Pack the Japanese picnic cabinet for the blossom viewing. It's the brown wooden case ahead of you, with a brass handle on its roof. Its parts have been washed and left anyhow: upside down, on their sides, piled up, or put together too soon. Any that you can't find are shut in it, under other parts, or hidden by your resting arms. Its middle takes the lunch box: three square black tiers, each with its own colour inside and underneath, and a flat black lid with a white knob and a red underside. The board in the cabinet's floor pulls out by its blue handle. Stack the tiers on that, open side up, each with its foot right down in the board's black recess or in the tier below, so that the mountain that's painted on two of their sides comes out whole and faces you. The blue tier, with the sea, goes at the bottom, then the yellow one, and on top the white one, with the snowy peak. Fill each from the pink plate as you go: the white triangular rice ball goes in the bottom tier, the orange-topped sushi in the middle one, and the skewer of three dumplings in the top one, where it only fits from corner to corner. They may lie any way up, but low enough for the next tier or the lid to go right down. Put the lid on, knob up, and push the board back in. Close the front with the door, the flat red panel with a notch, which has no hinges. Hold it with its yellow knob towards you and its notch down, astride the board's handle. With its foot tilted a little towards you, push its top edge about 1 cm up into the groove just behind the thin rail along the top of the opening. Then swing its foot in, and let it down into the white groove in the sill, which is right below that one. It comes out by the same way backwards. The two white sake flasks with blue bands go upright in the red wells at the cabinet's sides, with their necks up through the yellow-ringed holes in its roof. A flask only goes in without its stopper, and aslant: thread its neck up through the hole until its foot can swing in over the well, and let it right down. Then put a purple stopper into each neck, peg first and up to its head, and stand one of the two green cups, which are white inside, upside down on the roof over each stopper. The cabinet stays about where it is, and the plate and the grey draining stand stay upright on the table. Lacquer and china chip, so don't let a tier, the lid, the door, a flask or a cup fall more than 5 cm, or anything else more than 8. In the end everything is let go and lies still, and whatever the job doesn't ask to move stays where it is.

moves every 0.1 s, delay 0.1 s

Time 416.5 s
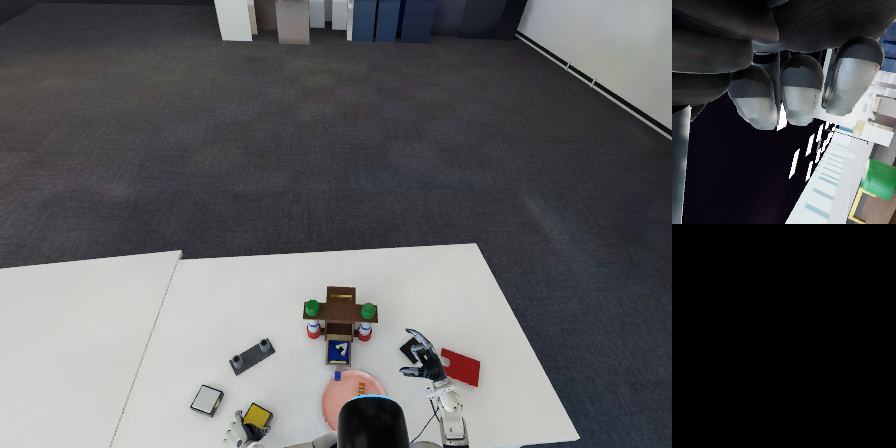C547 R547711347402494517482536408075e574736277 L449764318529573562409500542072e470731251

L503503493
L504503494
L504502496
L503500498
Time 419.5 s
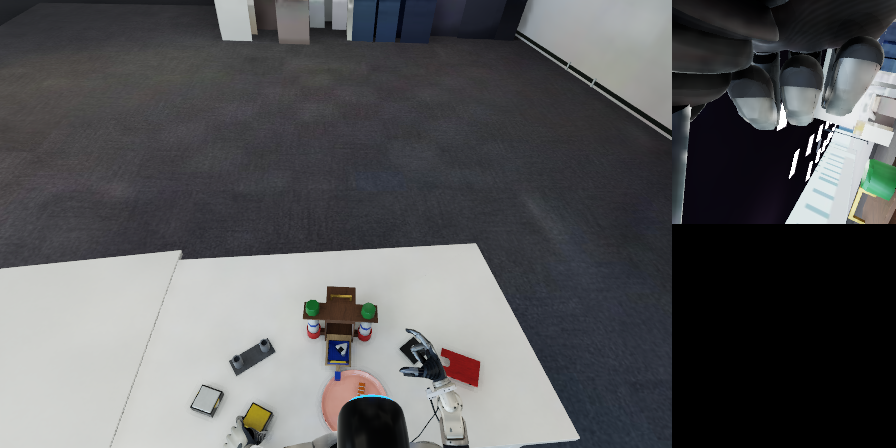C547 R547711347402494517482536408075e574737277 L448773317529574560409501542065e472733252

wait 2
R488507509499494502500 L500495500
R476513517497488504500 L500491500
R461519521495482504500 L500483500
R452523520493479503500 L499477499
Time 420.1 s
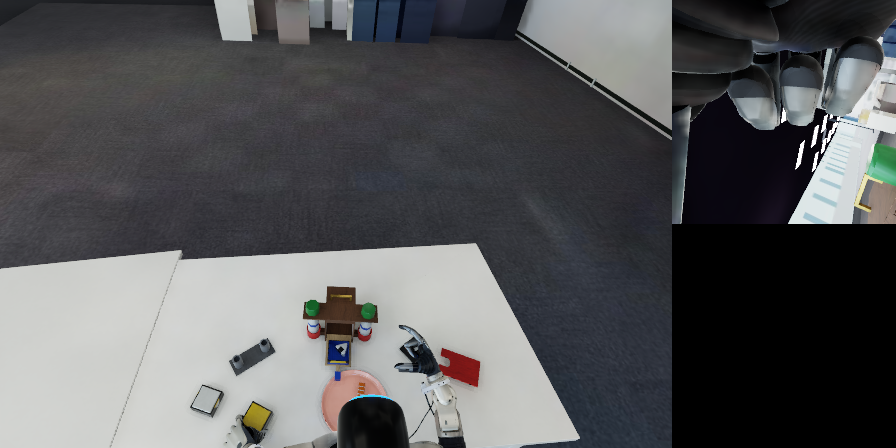C547 R542713351401491508489534407075e572738283 L448770318530574561410502543065e471732251

R452523519490475504500 L504474506502503499490
R456523519488473505500 L508475513504506497490
R461516511489479505500 L519479526508512492490
R464508503492486504500 L528482535511516488490
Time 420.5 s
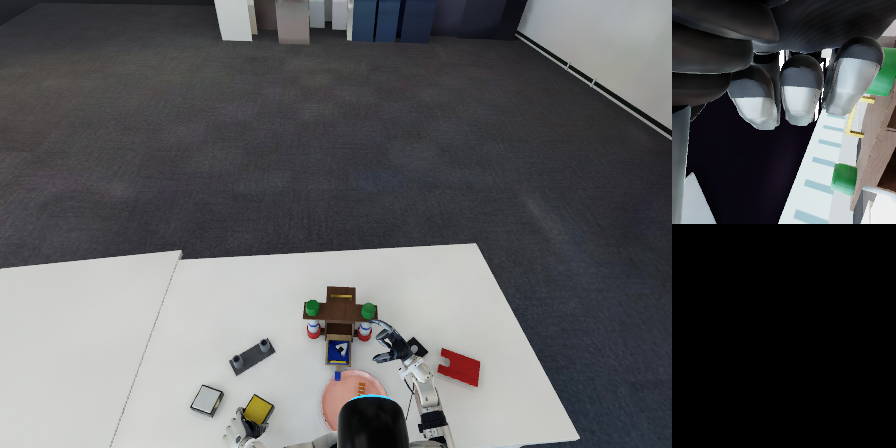C547 R526720358403486482514525404075e567739295 L450762321535571561412502548065e467732253

R471501497496493502500 L538483538515520485490
R477497496499496501500 L541482537516521484490e503514518
R486496497 L544478533517521483490
R492497498 L546473530518520483490
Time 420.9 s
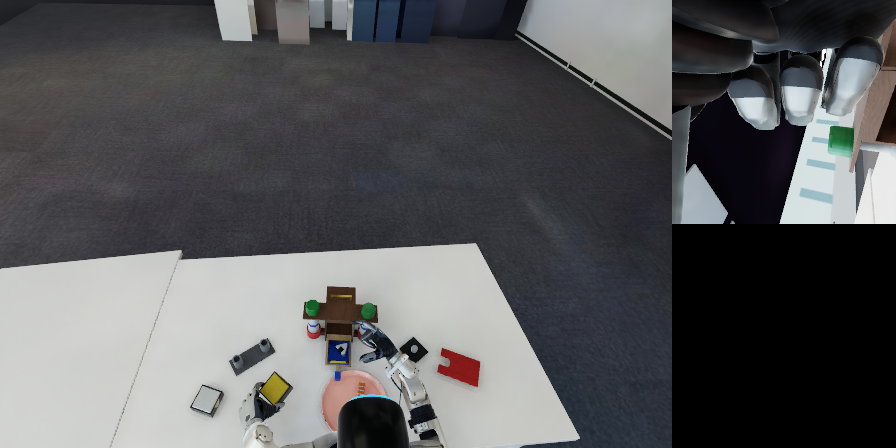C547 R517721357405482474522519404075e564740298 L463755335560551562426506567065e466736259

R496498500 L548470524517520483490
R496497500 L550469520517520483490
R497497500 L552468517517520482490
R497497499 L552467515517520482490
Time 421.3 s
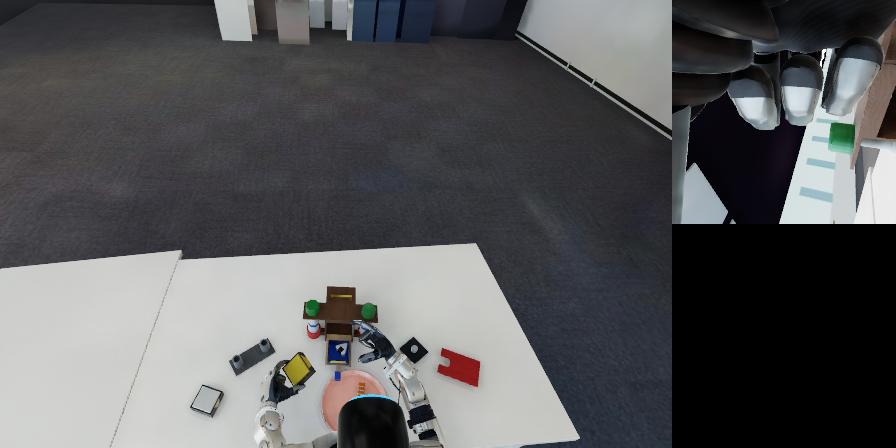C547 R517721357405482474522519404075e564740299 L478745345581525554444501583065e468740266

R498498499 L552465516518522481490
R498499500 L551464516518523481490
L543467515517521482490
L536470512515518483490
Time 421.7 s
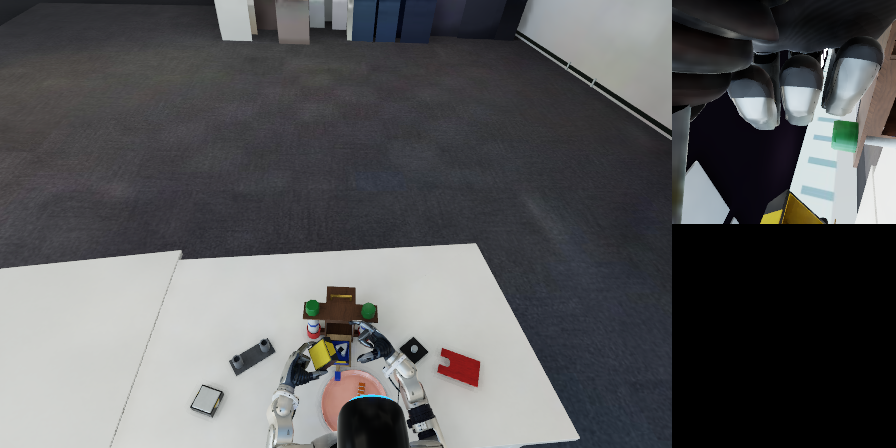C547 R516720357405482473523520405075e563740299 L495732352594496535465490593065e471744275

L526477508511513487490
L519481506509510490490
L512489502505506494490
L508493500503504496490
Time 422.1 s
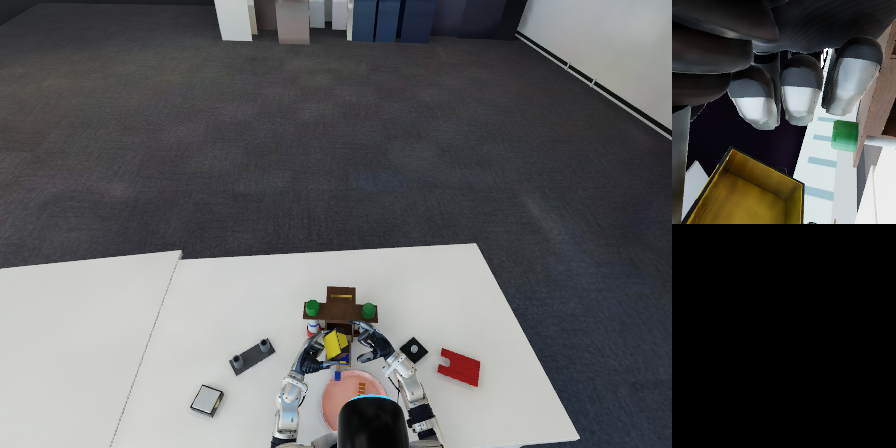C547 R516720357405482473523520405075e563740299 L502725355596480520476482595065e473745282

L505496499502503498490
L505496499501503498490
L505496499
L504495500
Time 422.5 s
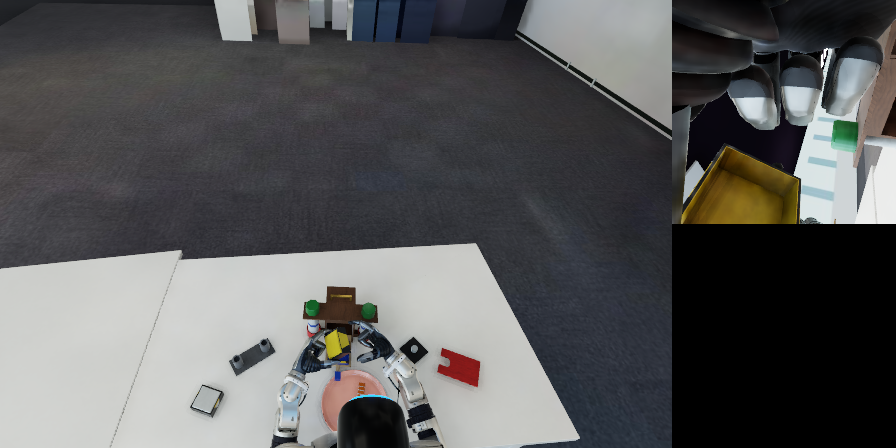C547 R516720357405482473523520405075e563740299 L503725355596479518478481596065e473746283

L503496500
L502498500
hold
hold
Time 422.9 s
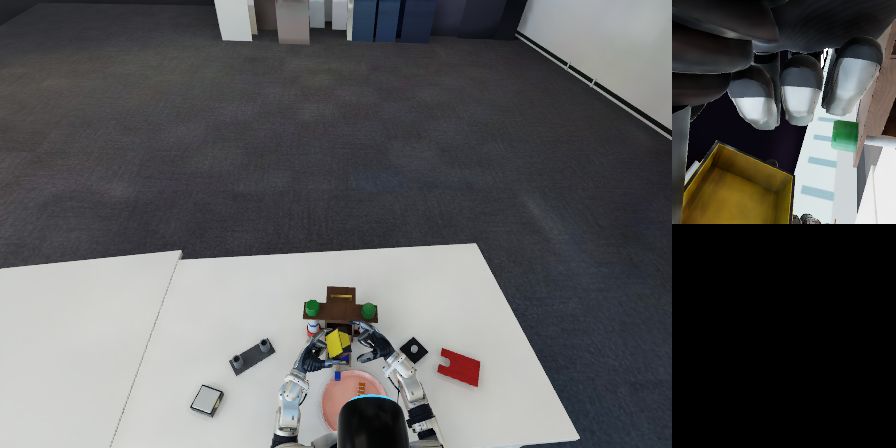C547 R516720357405482473523520405075e563740299 L504724355596477517479481596065e473746284

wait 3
R491498498
R482496496
R478496495
R480497495499500498500
R484498496
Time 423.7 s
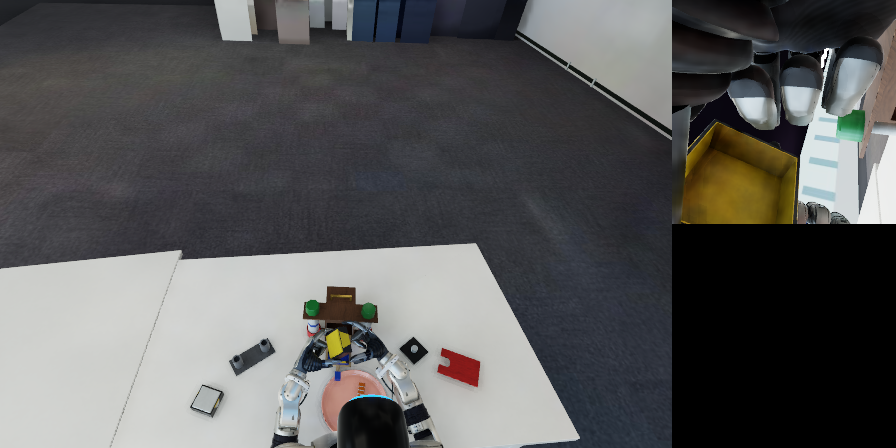C547 R511719356405482474523520405075e561741299 L504724355596477517479481596065e473746284

R487498497
R492499498
R495499498
R497499499500500500460
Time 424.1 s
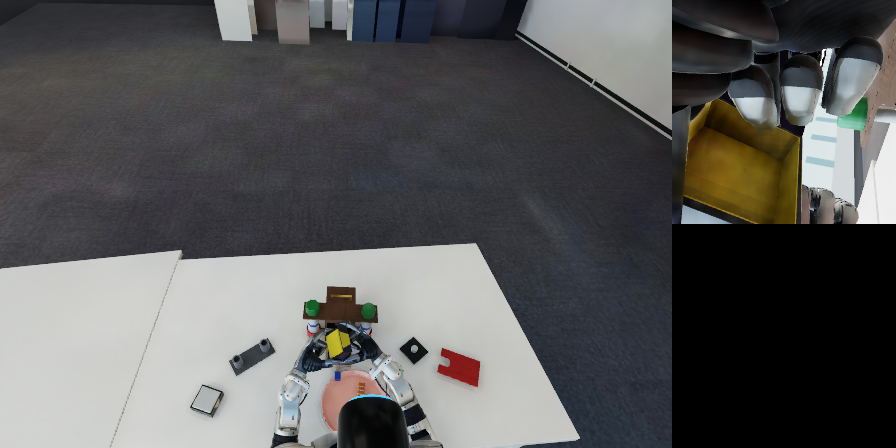C547 R507719355405483474523519405075e560741299 L504724355596477517479481596065e473746284

R498500499500500500460
R499500500500500500460
R499500500500500500460
R499500500500500500460
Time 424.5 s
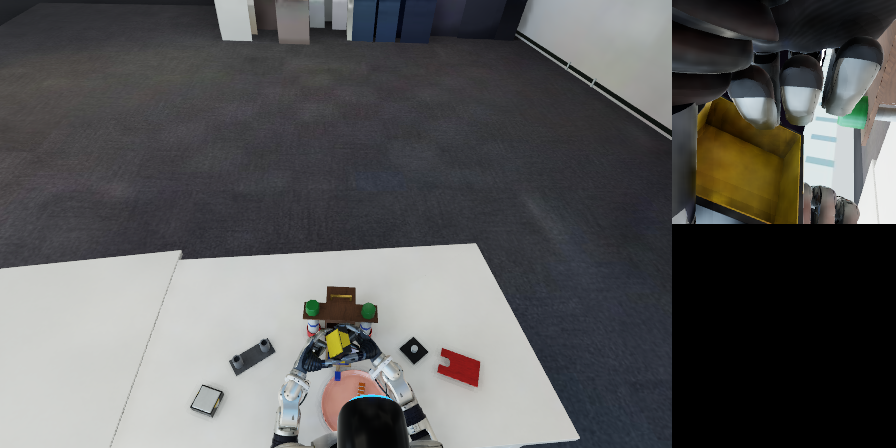C547 R506719355405483474523519405066e560741299 L504724355596477517479481596065e473746284

hold
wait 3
L500500500500500500514
L500500500500500500514
L493498499500500500512
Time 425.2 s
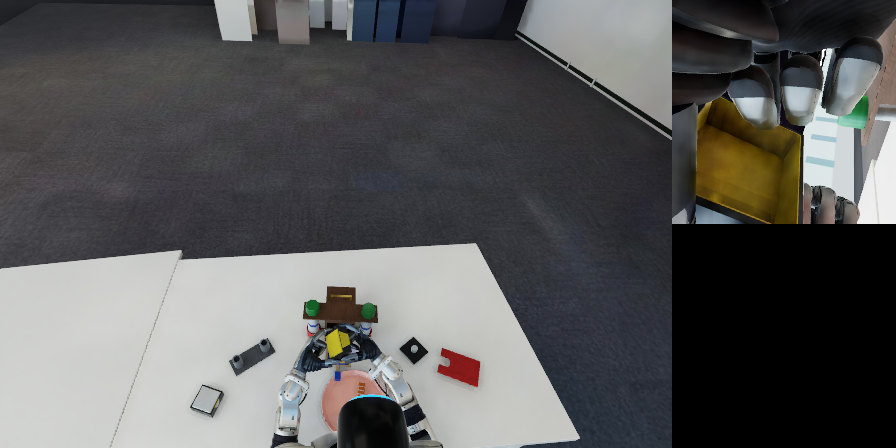C547 R506719355405483474523519405066e560741299 L504724355596477517479481596068e473745284

L487498498
L476496497
L471496496
R499502501507498492490 L461486491501498500500
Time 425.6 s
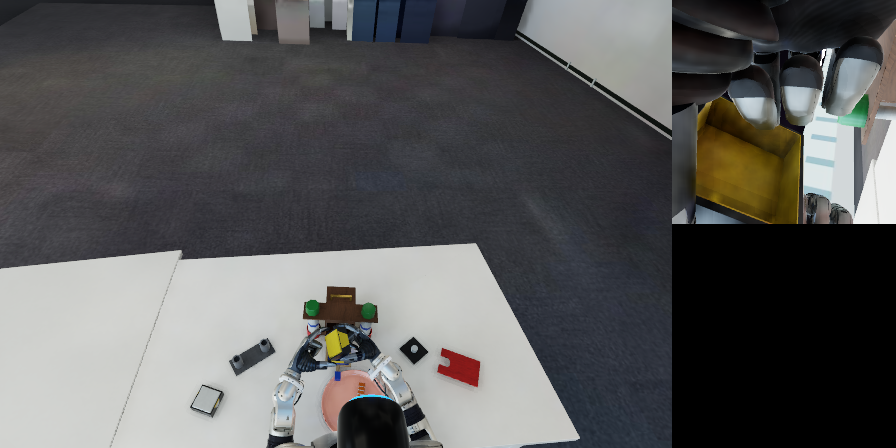C547 R506719355405483474523520405066e560741300 L499723355596477516480481596074e471745283

R495504502515497483490 L454478486502497499500
R494509503521496475490 L455474482502498500500
R493512503523495472490 L459473481
R496515504524494470490 L468478485
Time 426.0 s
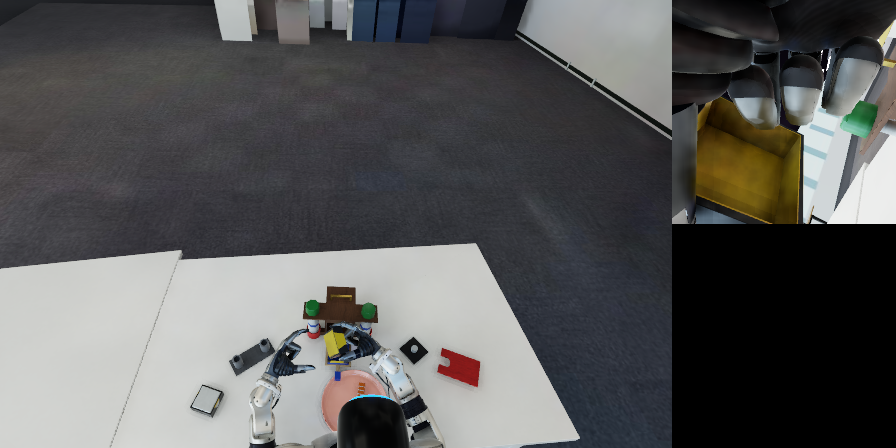C547 R505720356405508469532531411066e562738305 L486716349596477516479479595074e465743280

R498516505525494470490 L474484489498500499500
R501518506525494470490 L484493495
R503519506524494470490 L490497498
R504521506524493470490 L495500500
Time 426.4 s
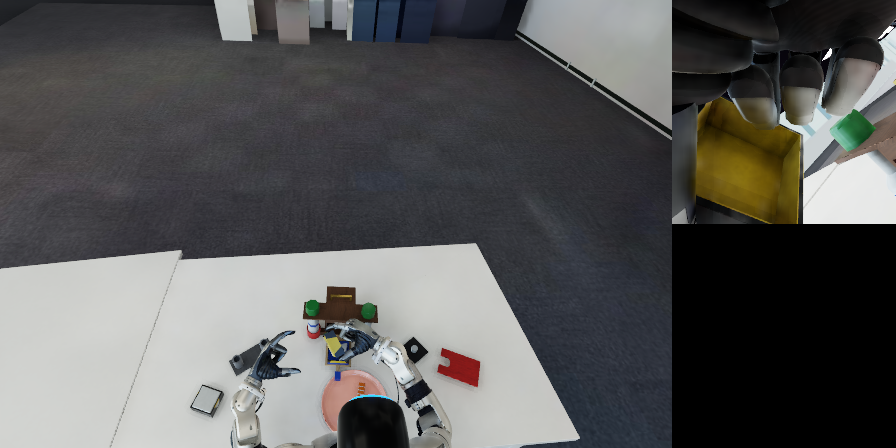C547 R504725357418549471552543426066e566732312 L479711346596476515480480596074e460741279

R505522506524492470490 L496501500
R505523507525491470490 L496501500
R505524508525490471490 L496501500
R504525510525489472490 L497501501
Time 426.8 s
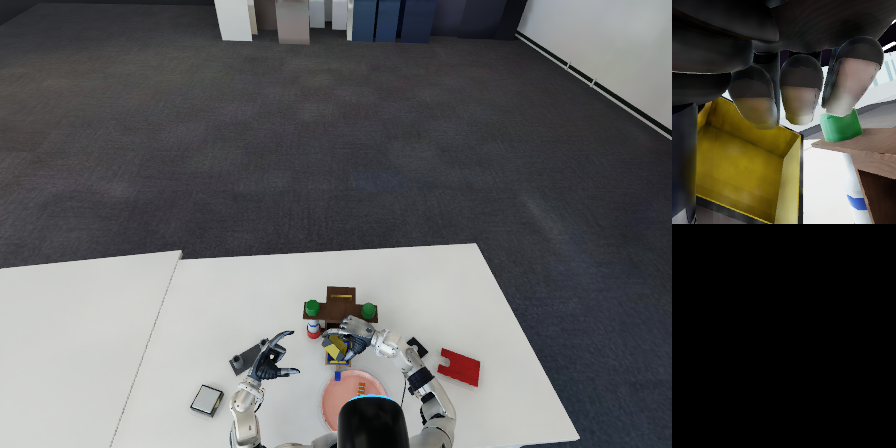C547 R505732359445582484575540447066e567726318 L478711345596476516479480596074e460741279

R503525511525488473490 L498501501
R504526513525487473490 L498501500
R505525514524486474490
R507526515521486475490
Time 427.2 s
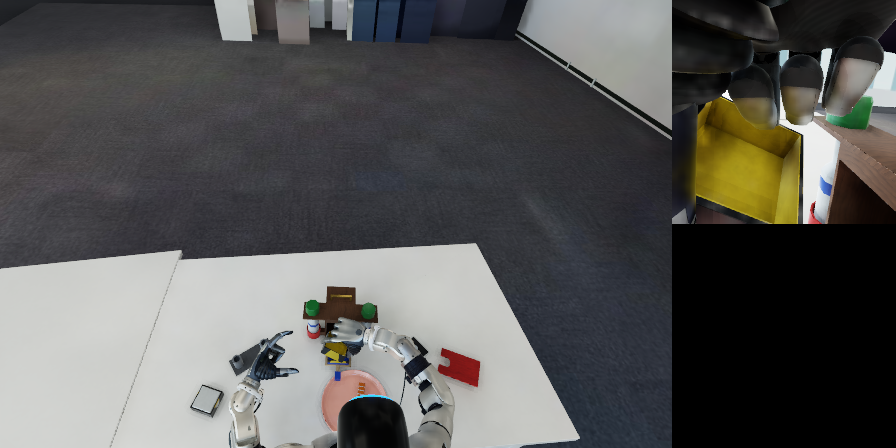C547 R505740363475597506593526473066e565720323 L477711346596476516479481596074e460740279

R509526515519486477490
R510526514514489481490
R510526512511492485490
R507521509506496491490
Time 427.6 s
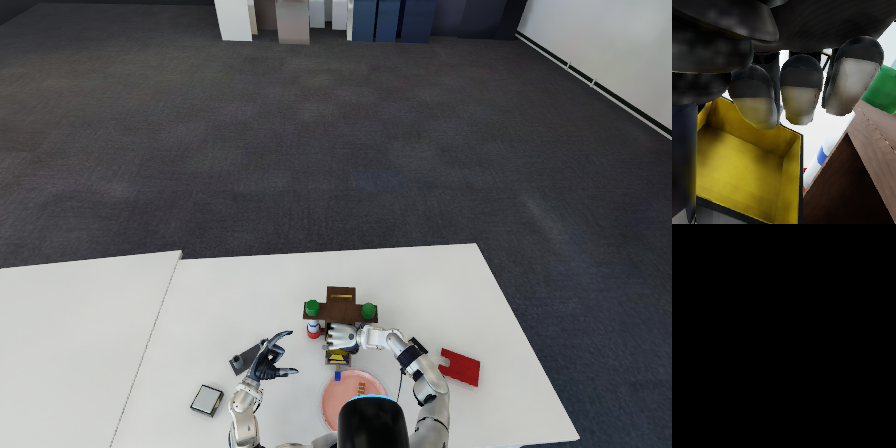C547 R507750367497597525600504493066e561716327 L477711346596476517479481596074e460740279

R505515507504498495490
R503505505
R502499505
R501496505
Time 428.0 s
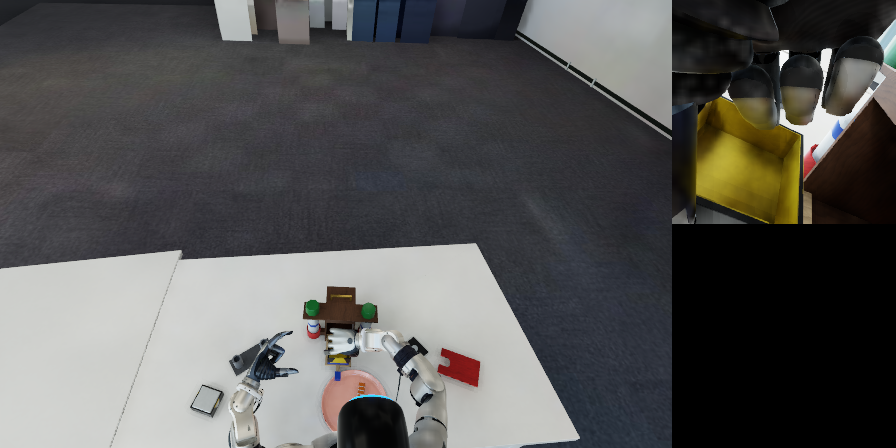C547 R508756367503596529600497498066e559716328 L477711346596476517479481596074e460740279

R501496505
R501496505
R501496505
R501496504
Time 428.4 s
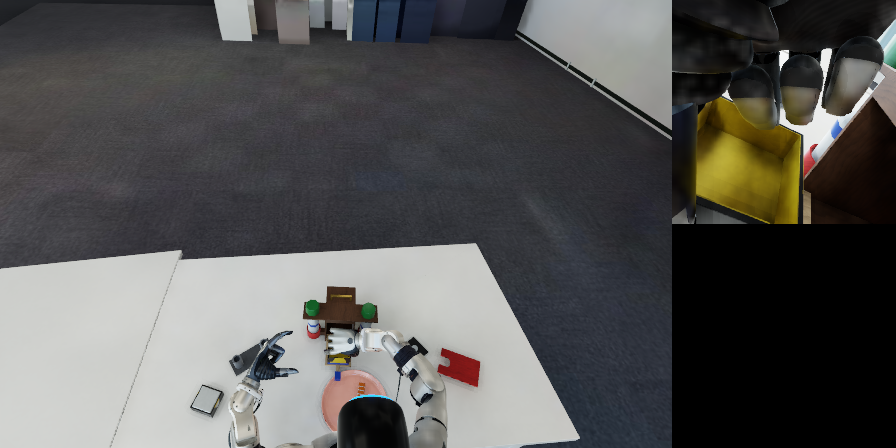C547 R508756368503596529600497498066e559716328 L477711346596476517479481596074e460740279

R500497503
R500498502
hold
hold
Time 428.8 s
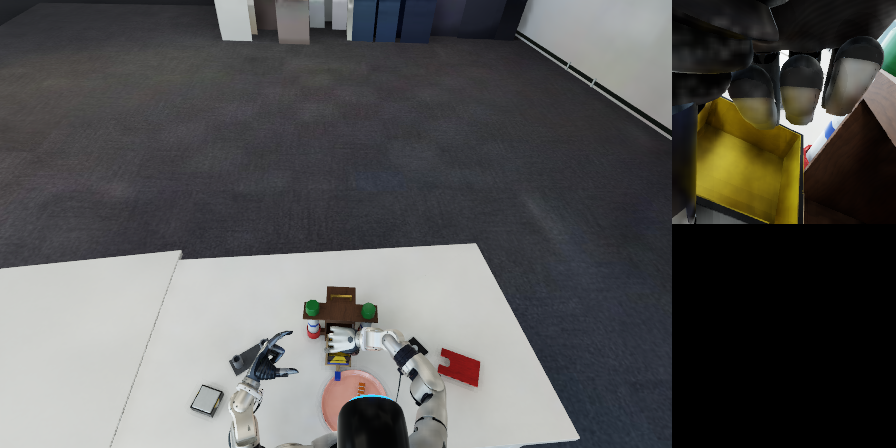C547 R508755368503596529600498497066e559716328 L477711346596476517479481596074e460740279

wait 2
R500503501501501501490
R499505501
R498506501502501501490
R498505499
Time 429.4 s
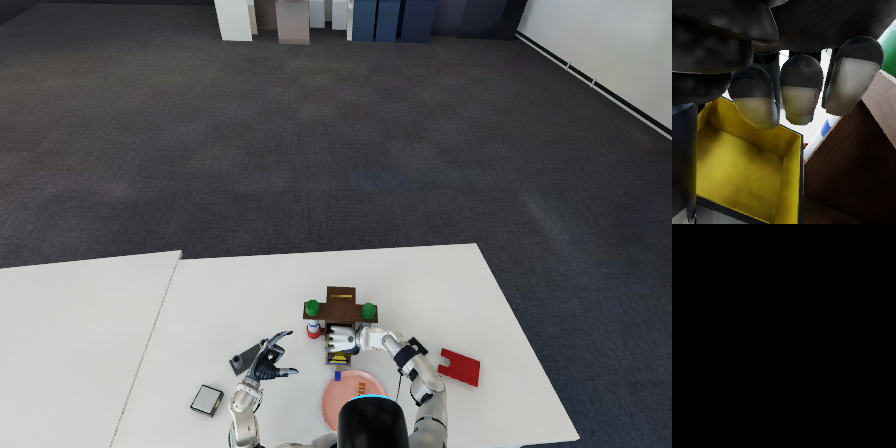C547 R508755369502595531600499496066e559716328 L477711346596476517479481596074e460740279

R499506498
R498505497
R498505498
R499506498
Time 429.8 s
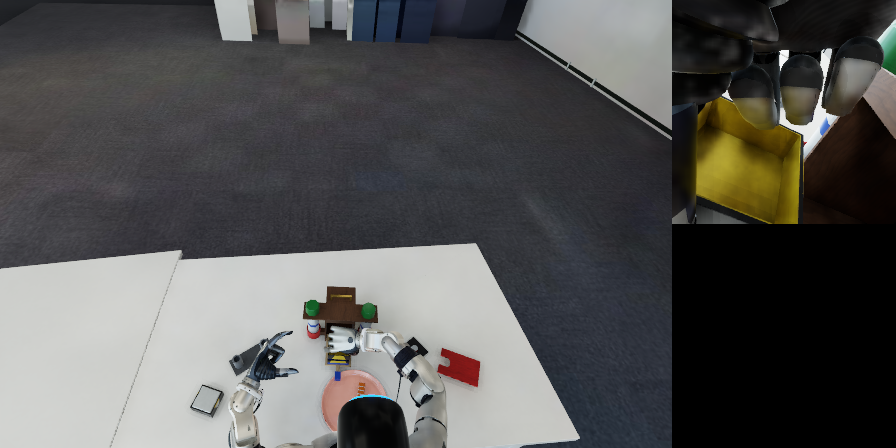C547 R508756369502595532600500495066e559717328 L477711346596476517479481596074e460740279

R500506498
R500506497
R500506496
R499505497
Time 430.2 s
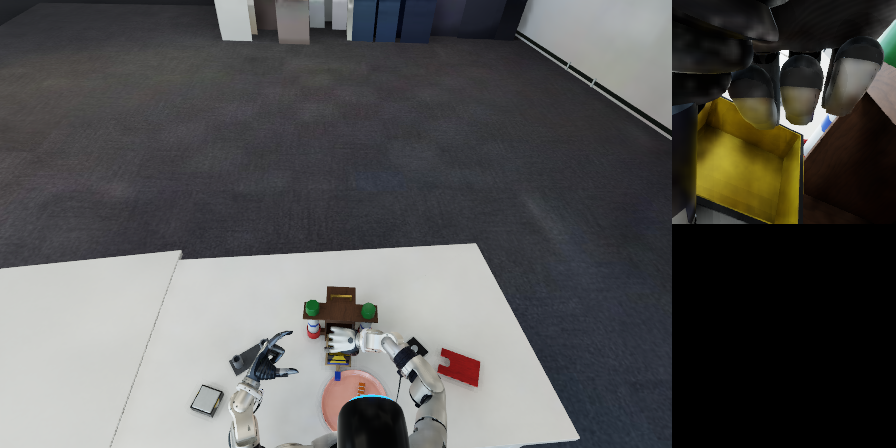C547 R508757370502595532600500495066e559717328 L477711346596476517479481596074e460740279

R499504497
R499504497
R500503497
R500503497
R499503498
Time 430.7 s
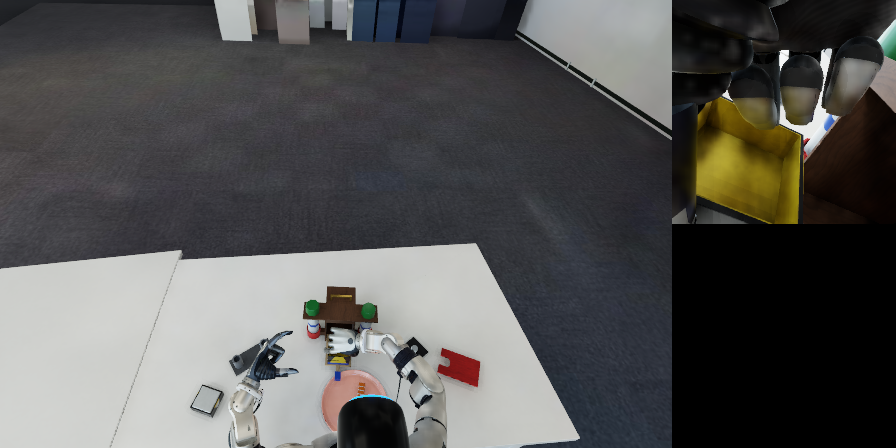C547 R508758369501595532600500495066e559717327 L477711346596476517479481596074e460740279

R500502499
hold
hold
hold
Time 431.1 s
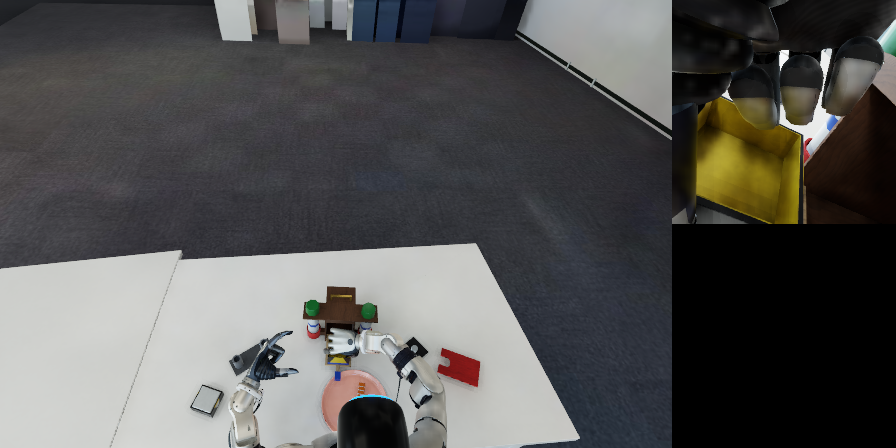C547 R508758369502595532600500495066e559718327 L477711345596476517479481596074e460740279

R500500499500500500514
R500500500500500500514
R500494499500500500511
R501488498
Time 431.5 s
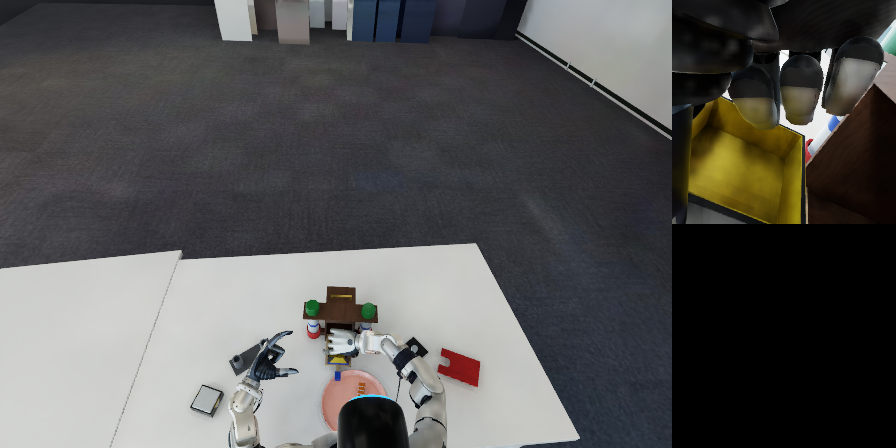C547 R508758369502595532600500496073e560718327 L477711345596476517479481596074e460740279

R499478496
R498472494
R498473492
R499475492499501503500
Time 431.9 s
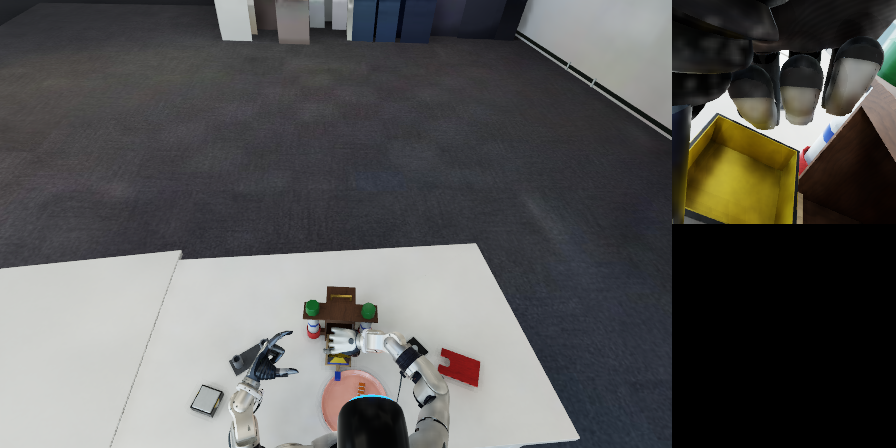C547 R509753367503595532600498495074e562717327 L477711345596476517479481596074e460740279

R506485487497502504487
R512493482496503504487
R519503475494504504480
R522508473493506505486
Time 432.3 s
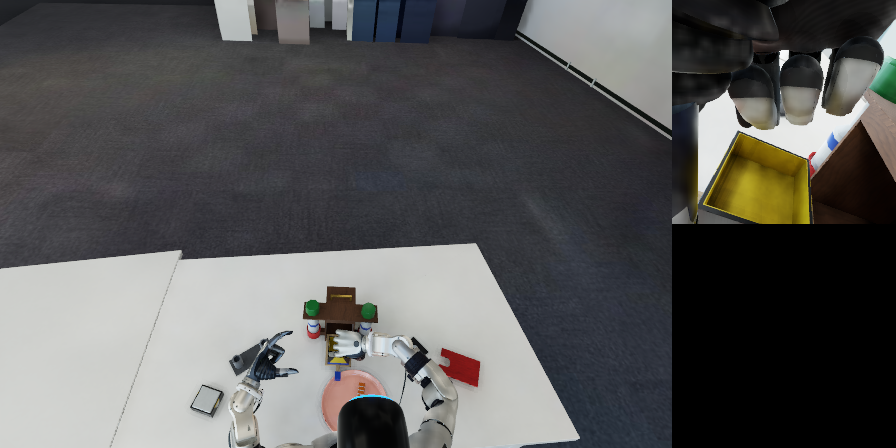C547 R513750362503596527600499493060e568718323 L477711345596476517479481596074e460740279

R522509474493508504481
R519506476494508503486
R514506471493505502495
R510509464492503501500
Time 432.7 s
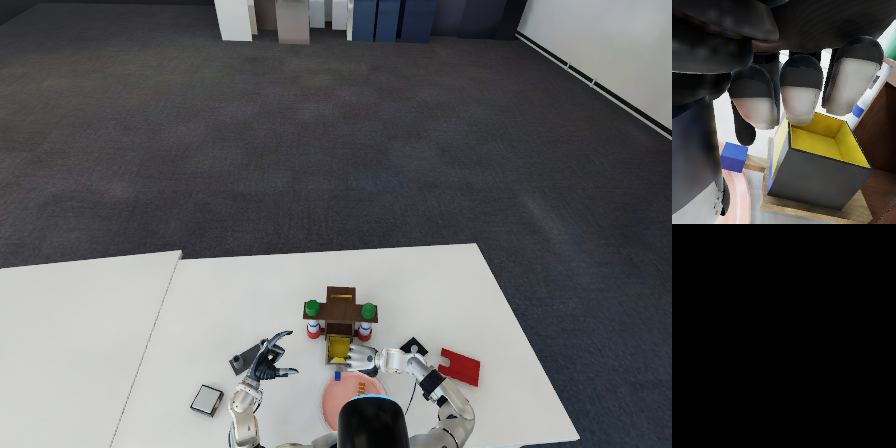C547 R522755352503598518599500484035e576722314 L477711345596476517479481596074e460740279

R504513470494501501500
R501516480496500501500
R501515492
R501514497
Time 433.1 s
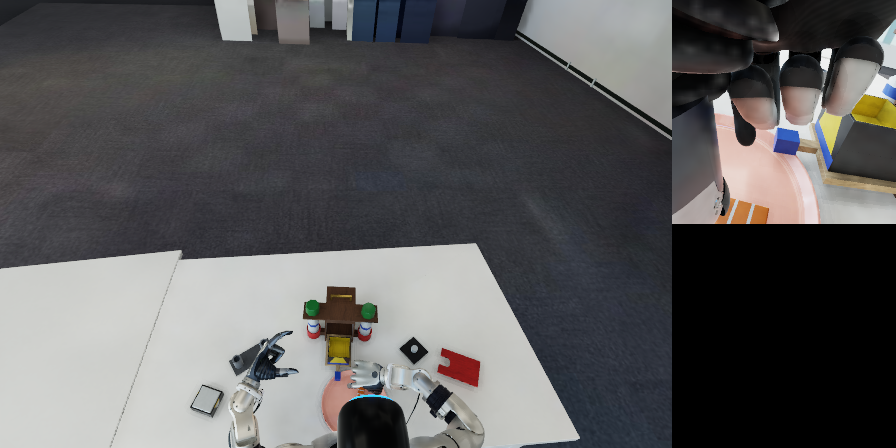C547 R524760342503599510599499483035e580724307 L477711345596476517479481596074e460740279

R501508500
R500504500
R500502499
hold
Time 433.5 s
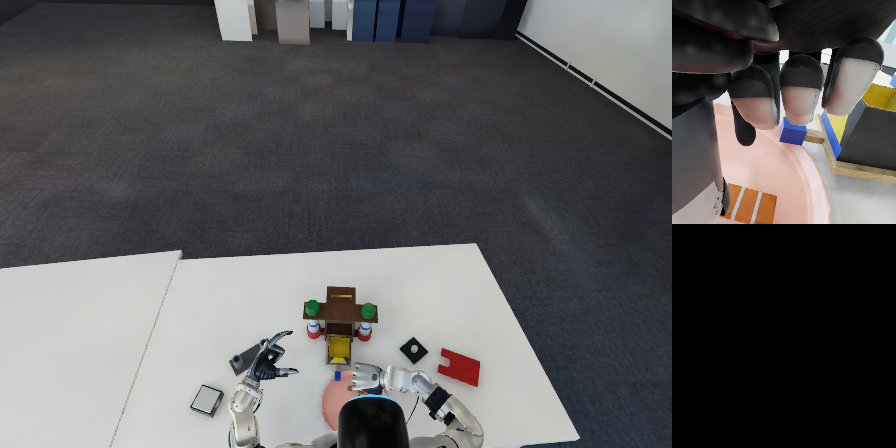C547 R524763342503599510599499483035e579725307 L477711345596476517479481596074e460740279

hold
hold
hold
hold
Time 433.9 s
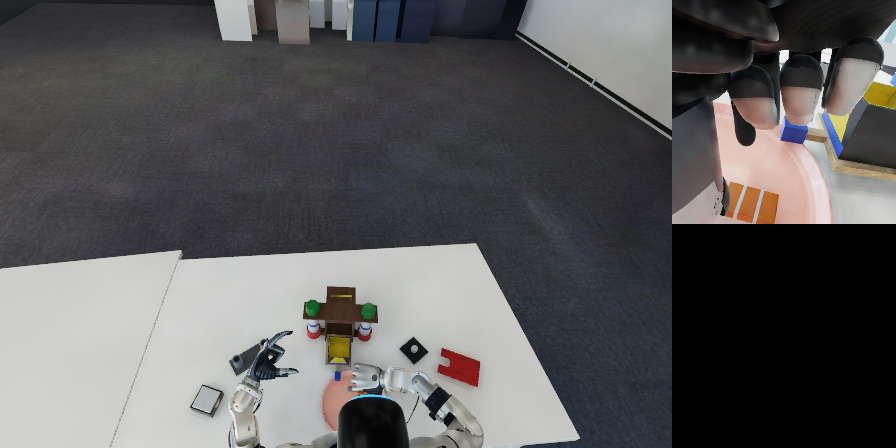C547 R524763341503599510599499483035e579725307 L477711345596476517479481596074e460740279

hold
R500509501
R501518502
R502522502
R503521502
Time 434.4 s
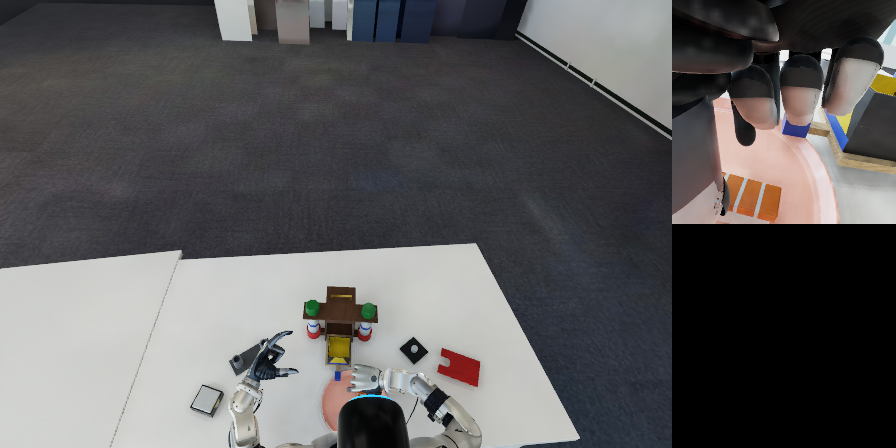C547 R524767342502600510599500483035e578726306 L477711345596476517479481596074e460740279

R502516502
R502513502
R501508501
R501505500
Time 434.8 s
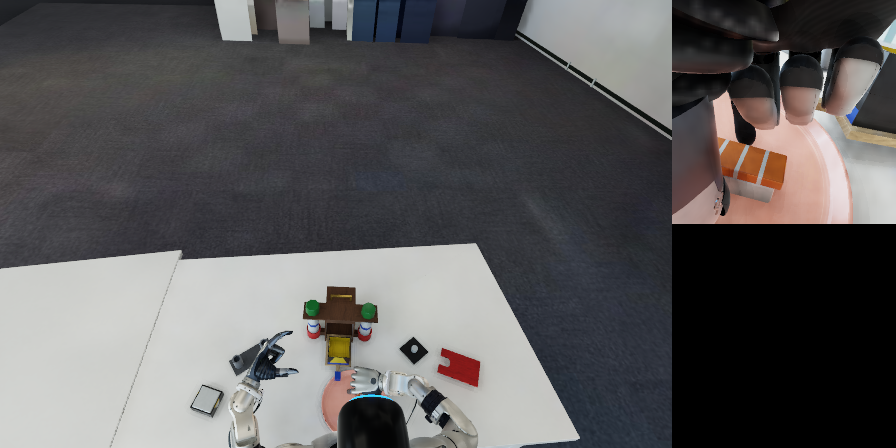C547 R524772342503600510598499483035e577728307 L477711345596476517479481596074e460740279

R501502500499500500466
R501502500499500500466
R500501500499500500486
R500501500500500500485
